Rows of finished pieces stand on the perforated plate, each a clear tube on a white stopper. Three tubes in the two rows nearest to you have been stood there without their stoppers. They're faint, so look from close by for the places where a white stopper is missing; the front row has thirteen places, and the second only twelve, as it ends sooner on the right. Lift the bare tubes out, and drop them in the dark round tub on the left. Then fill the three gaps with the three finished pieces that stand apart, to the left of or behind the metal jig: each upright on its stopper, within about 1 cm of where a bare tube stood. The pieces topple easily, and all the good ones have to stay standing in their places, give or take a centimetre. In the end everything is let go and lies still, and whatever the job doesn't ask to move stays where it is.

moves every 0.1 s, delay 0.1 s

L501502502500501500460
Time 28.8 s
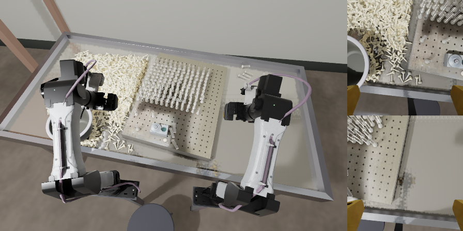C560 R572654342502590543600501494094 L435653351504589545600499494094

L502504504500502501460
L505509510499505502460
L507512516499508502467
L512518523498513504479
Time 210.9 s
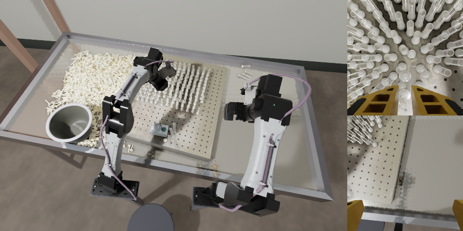C560 R572654342502590543600500494094 L493696406531591529560505420011

L500484496501483497500
L500484496501483497500
L499484496501483497500
L500483497502483497500
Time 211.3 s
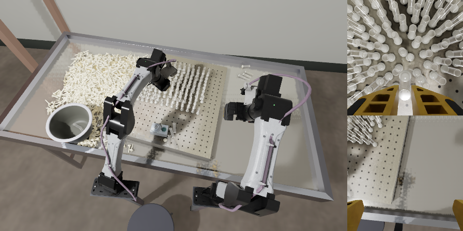C560 R572654342502590543600500494094 L495696406528591531570502429011

L500483496502482497500
L499483496502482497500
L499483496502482497500
L499483497502482497500
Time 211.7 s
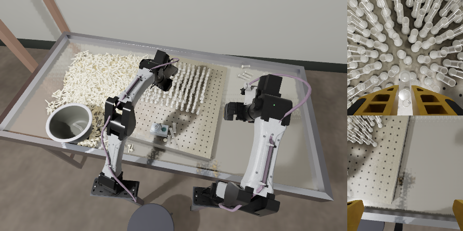C560 R572654342502590543600500494094 L497696406526590534580500440011

L498484497502482498500
L499484497502482497500
L499483498502482497500
L498483499502482497500
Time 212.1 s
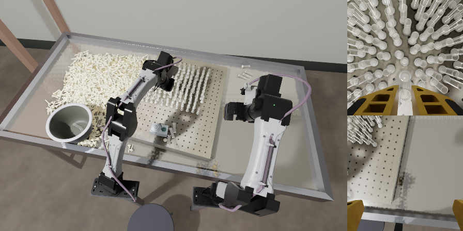C560 R572654342502590543600500494094 L499696405522590536588498452011

L498483499503482497500
L499483500503482497500
L500483500503482497500
L500483501503482497500
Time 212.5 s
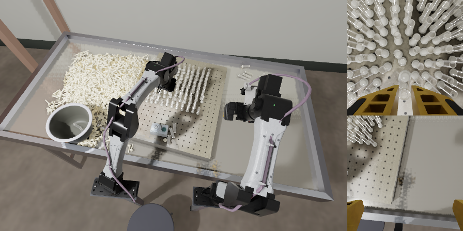C560 R572654342502590543600500494094 L501696405518591538594496465011

L500483502503482497500
L499485502503483497500
L497491503502484498500
L496495503501485499500
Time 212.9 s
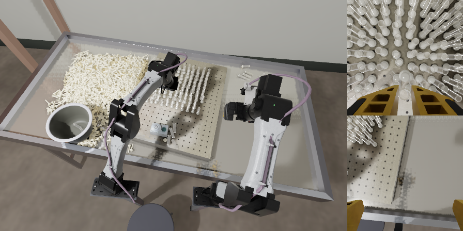C560 R572654342502590543600500494094 L503693404515590541597493478011

L493498504501489500500
L491503505500492502500
L490506504499494503500
L490506505500495502500
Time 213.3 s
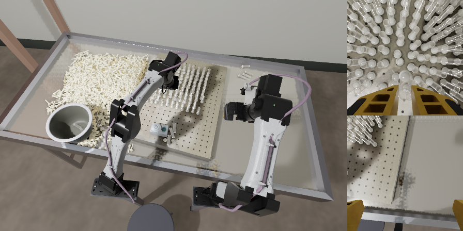C560 R572654342502590543600500494094 L502693404513590542599492486011

L491502505501495502500
L492499504501496501500
L493499504501496501500
L493499504501497501500
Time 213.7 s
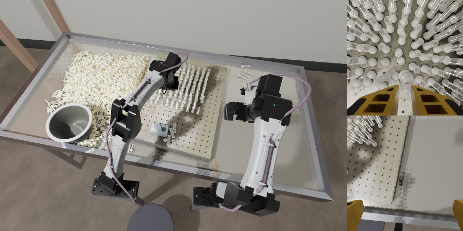C560 R572654342502590543600500494094 L502694404512590541599493488011

L494499503501497502500
L494499503501497502500
L495499503
L497500502
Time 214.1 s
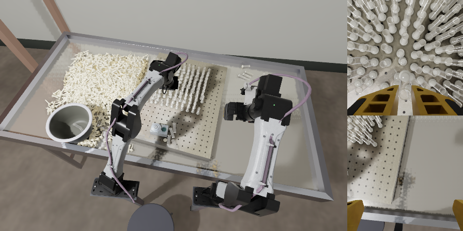C560 R572654342502590543600500494094 L501694405510590542599494489011

L497500501
L498501501
hold
hold
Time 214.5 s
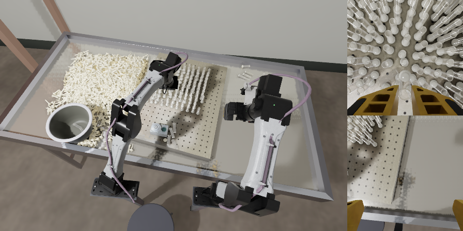C560 R572654342502590543600500494094 L501694405509590542599495490011

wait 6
L500501500
L500503500
L500505500
L499507500499500500500
L499509499
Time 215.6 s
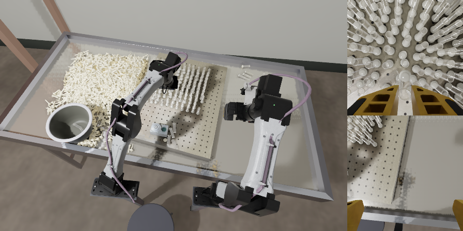C560 R572654342502590543600500494094 L501694406509590543599494491011

L499511499497500501500
L500513499497500501500
L500514499497501501500
L501510499
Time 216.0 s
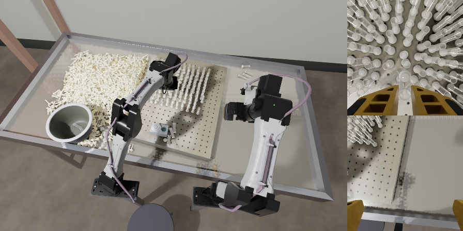C560 R572654342502590543600500494094 L500696406508591541599495491011

L501507499
L501509499498501501500
L501511498
L501512499
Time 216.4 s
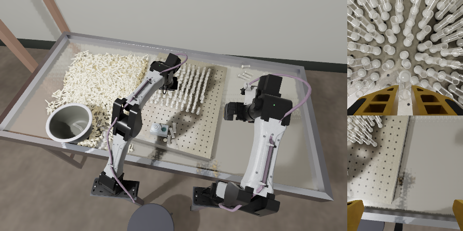C560 R572654342502590543600500494094 L500698406508591541599495491011

L501509499
L501509499
L501510499498501501500
L500513498497501501500
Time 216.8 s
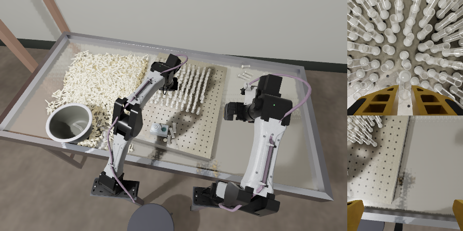C560 R572654342502590543600500494094 L500699406508591540599496491011

L500514498497500501500
L500511498
L500509498
L500510498498501501500
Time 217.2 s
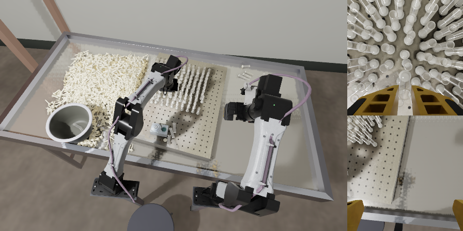C560 R572654342502590543600500494094 L500701407507592539600496491011

L500512497497501501500
L500514497497501501500
L500513498497501501500
L500512498
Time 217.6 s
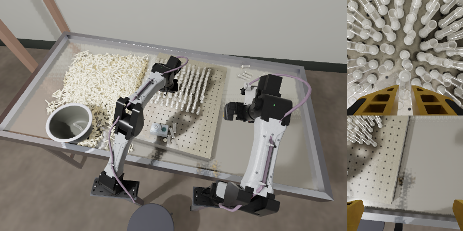C560 R572654342502590543600500494094 L500703407507592538600497491011

L500512498
L500511498498501501500
L500512498
L500514497497500501500
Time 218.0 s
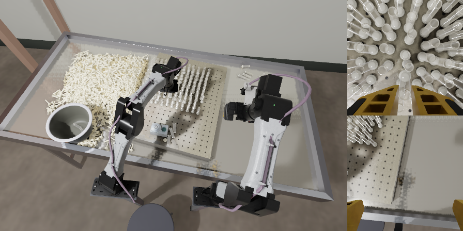C560 R572654342502590543600500494094 L500704407506592538600497491011

L500514497497500501500
L500513498
L500511498
L500509498
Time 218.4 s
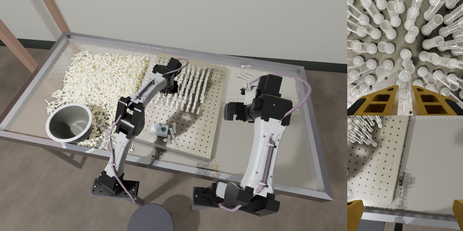C560 R572654342502590543600500494094 L500707407505593536600498491011

L500508498
L500509498
L500510497
L500510497
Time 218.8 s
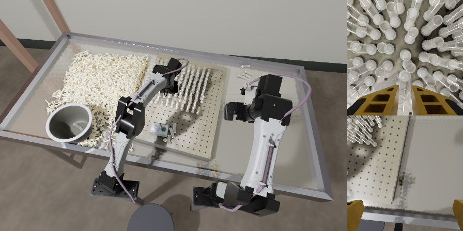C560 R572654342502590543600500494094 L501707407506593537600497491011

L499510496
L499510496497501501500
L499510496497501501500
L499510496
L499508496
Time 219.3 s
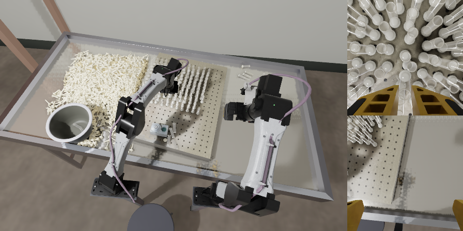C560 R572654342502590543600500494094 L501707407506593536600497491011

L499506496
L500503498
hold
hold
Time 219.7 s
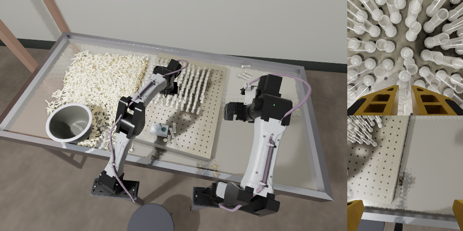C560 R572654342502590543600500494094 L500709406505594535600498491011

hold
L501502500
L501503500
L500504500
L500505500
L501505500499500501500
L501504501
L501503502
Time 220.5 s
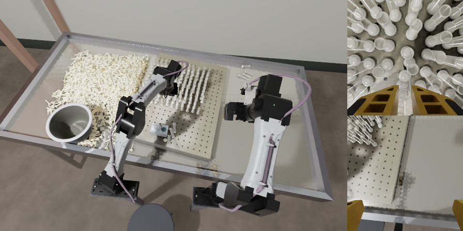C560 R572654342502590543600500494094 L500711406504594534600499491011

L502499503
L502495503
L502495503
L501495503
L501495504
L500496504
L500496505
L499496505
L499496505502499499500
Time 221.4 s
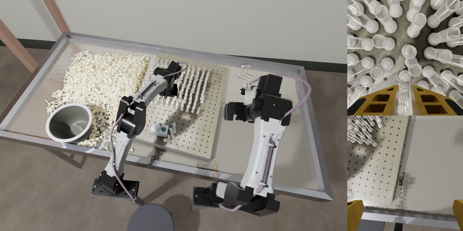C560 R572654342502590543600500494094 L500713406504595532600499491011

L499496505
L499496504
L500496503
L501496503
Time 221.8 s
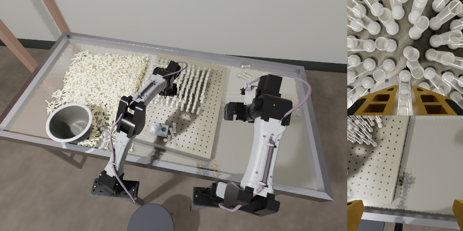C560 R572654342502590543600500494094 L499713407504594533600499492011

L501496502
L501496503
L501496503
L501496502
L501496502
L501497502
L501497502
L500497502
L500497501
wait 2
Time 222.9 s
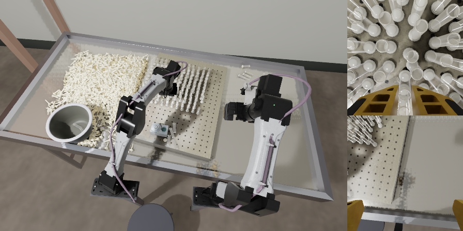C560 R572654342502590543600500494094 L499712407504594534600498492011

hold
L499498501
L498498501
L497498501500499500500
L497498501
L498498501
L498499501
L497499500
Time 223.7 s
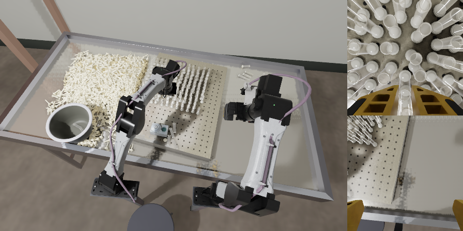C560 R572654342502590543600500494094 L498712408504594534600498493011

L497500500
L498500500499499500500
hold
hold
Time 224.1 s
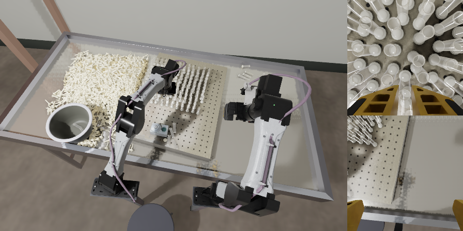C560 R572654342502590543600500494094 L498711408504594535600498493011

L499503498
L499504497
L499504498
L500503499
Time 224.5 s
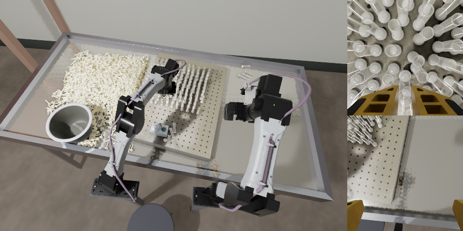C560 R572654342502590543600500494094 L497711408504594534600498493011

L500503499
L500503499
L500502499
hold
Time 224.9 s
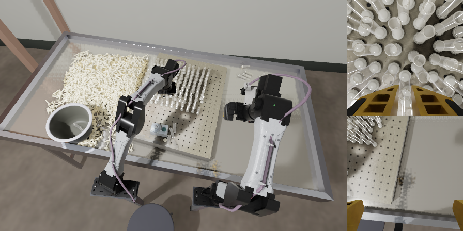C560 R572654342502590543600500494094 L497711408504594534600498493011

hold
L501501499
L502501499
L503501498
L504502497500501500500
L505501496
L506502495500502501500
L506502495
L506502494
L506502494499502501500
L506502494
L506502494
L506502493
L506502493
L506502494
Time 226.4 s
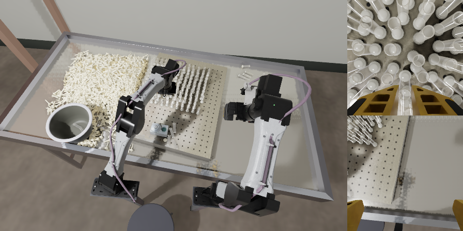C560 R572654342502590543600500494094 L498711408504594534600498494011

L503501495
L500501497
L498501498
L499498500
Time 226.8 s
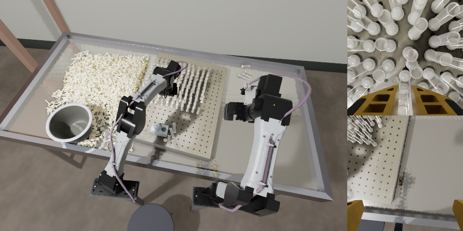C560 R572654342502590543600500494094 L499712407504594533600498492011

L499497501
L500496501
L500496501
L500496501
L500496501
L500496501
L500496501
L500497501
L500497501
L500497501
L500497501
L500497501
L500497501
L500497501
L500497501
L500497501
L500497501
L500497501
L500497501
L500497501
L499497502
L498497502
L498498502
L498498502
L498498502
L498498502
L497498502
L497498503
L496498503500499500500
L496498503
L495498504
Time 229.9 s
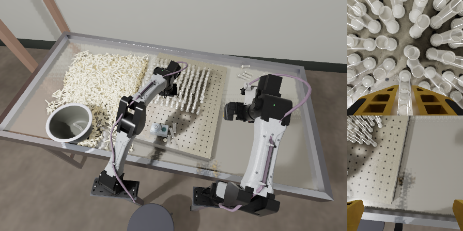C560 R572654342502590543600500494094 L499713406504595532600499492011

L494499504
L494500504
L493500505
L492500505
L493500505
L494500504
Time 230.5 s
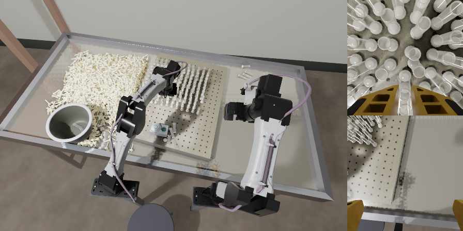C560 R572654342502590543600500494094 L499712407503595532600499493011

L495500504
L495500504
L495500504
L496500503
L497501501
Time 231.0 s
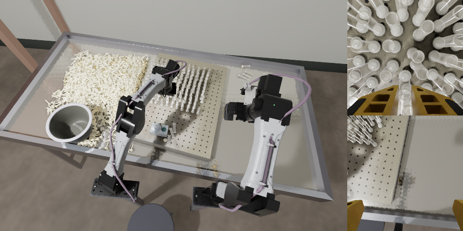C560 R572654342502590543600500494094 L497712407503594533600499493011

L499502500
L500502500
L501502499
L501502500
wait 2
L500502499
L500502499
L500502499
L500502499
L500502499
L500502499
L500502499
L500502499
L500502499
L500502499
L500502499
L500502499
L499502500
L498502500
L498502500500499500500
L497502500
L496502499
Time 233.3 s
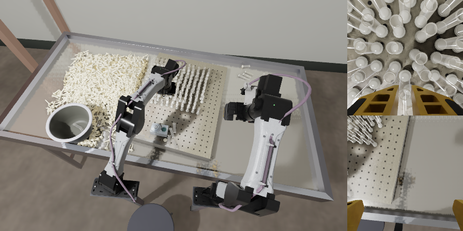C560 R572654342502590543600500494094 L497712408503594533600499493011

L496501499499499500500
L496499500
L496497500
L497497500
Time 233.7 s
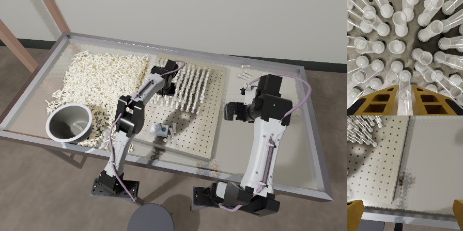C560 R572654342502590543600500494094 L496713408503595532600499494011

L498497500
L499497499
L499497499
L499497499
L499497499
L499497500
L499497500
L500497500
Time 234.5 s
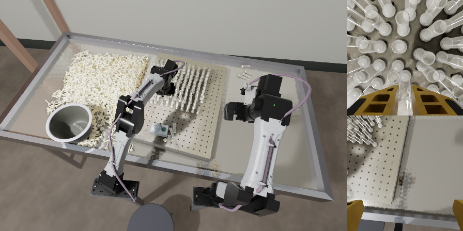C560 R572654342502590543600500494094 L495713408502595532600499494011

L500497500
L500497500
L500497500
L500498500
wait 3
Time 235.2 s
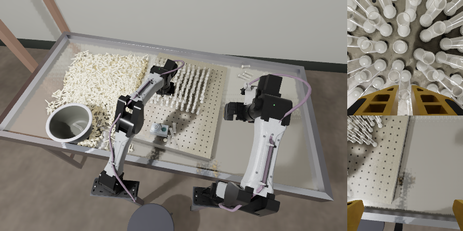C560 R572654342502590543600500494094 L495712408503595532600499494011

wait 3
L500499500
hold
L500499499499499501500
L499499498
L499498499
L500497502
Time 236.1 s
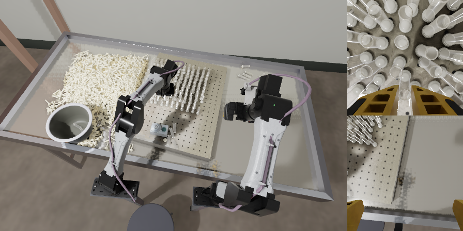C560 R572654342502590543600500494094 L495713406502595530600500494011

L499497501
L499498500
L498498500500499500500
L497498500
L497499501
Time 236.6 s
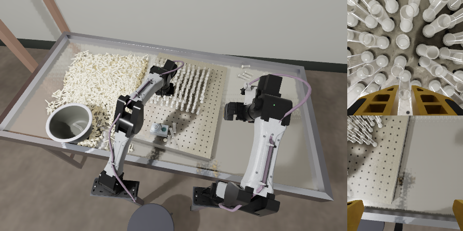C560 R572654342502590543600500494094 L494712406502595530600500494011

L497499500499499500500
L497499499
L498499499
hold
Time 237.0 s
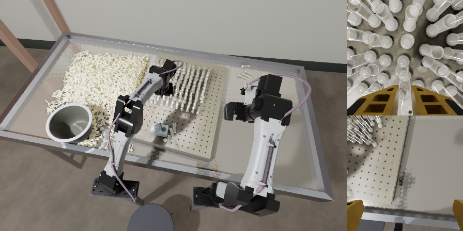C560 R572654342502590543600500494094 L493712406501595530600500495011

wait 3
L499499499499499501500
L498498499
L498497500
L499497502
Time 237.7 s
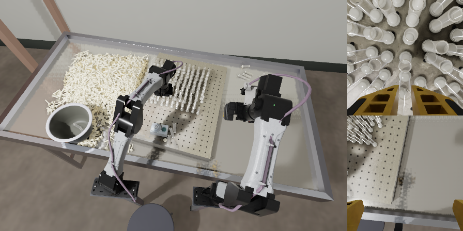C560 R572654342502590543600500494094 L492713405500596528600501495011

L498497501500499500500
L498498500
L497499500
L498499501499499500500
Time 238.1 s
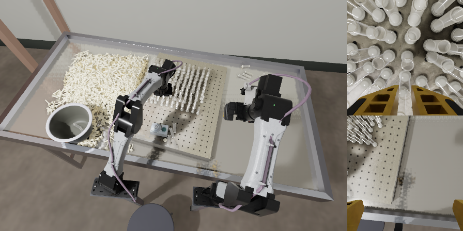C560 R572654342502590543600500494094 L492712405500596528600501496011

L497499500
L497498501
L498497502500499500500
L498497501
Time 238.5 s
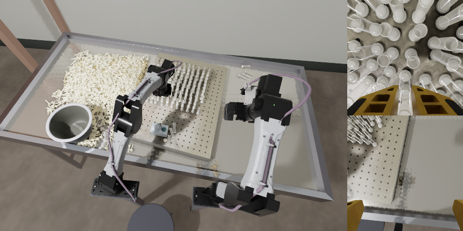C560 R572654342502590543600500494094 L490712404499597526600502497011

L498497501
L499496502
L499497502500499500500
L499497501
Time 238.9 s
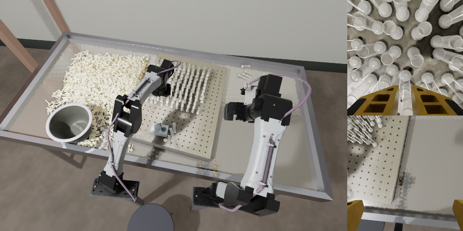C560 R572654342502590543600500494094 L489712404499597525600502497011

L499498502
L500498504
L501498504
L501498503
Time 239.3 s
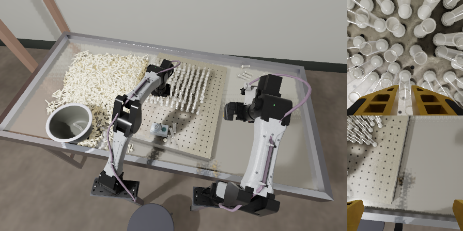C560 R572654342502590543600500494094 L489712403498597524600503497011

L502498503
L501498503
L502498503
L502498503
L502498503
L501499502
hold
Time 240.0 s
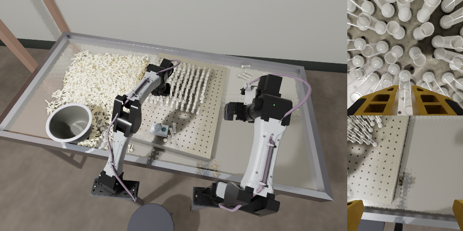C560 R572654342502590543600500494094 L489711404499597525600502498011

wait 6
L502501501
L503500501501500500500
L504500501
L504502500501501500500
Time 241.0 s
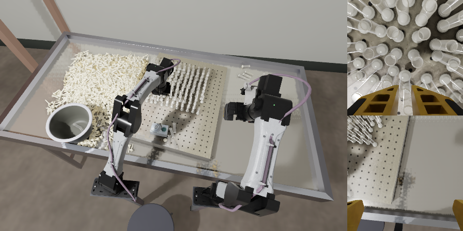C560 R572654342502590543600500494094 L489710405499596526600501498011

L506499501
L507497500502502499500
L507497499501503499500
L506498497501504500500
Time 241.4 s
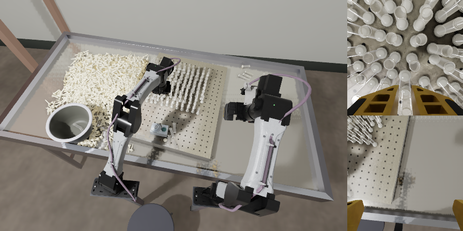C560 R572654342502590543600500494094 L490709406500596529600500498011

L505499495500507500500
L504499495500510501500
L503500493500513501500
L502500492500514501500
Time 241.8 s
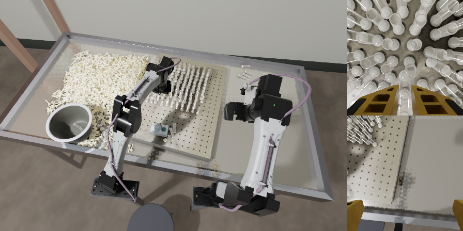C560 R572654342502590543600500494094 L491709407502595531600500494011

L501499491499515501500
L500498492499515501500
L499499493500515501500
L498500493500515501500
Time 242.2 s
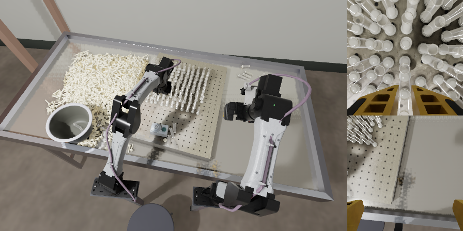C560 R572654342502590543600500494094 L492709407506595531598500482011

L497500492499515501500
L498500493499515501500
L498500493500515501500
L499500493500515501500
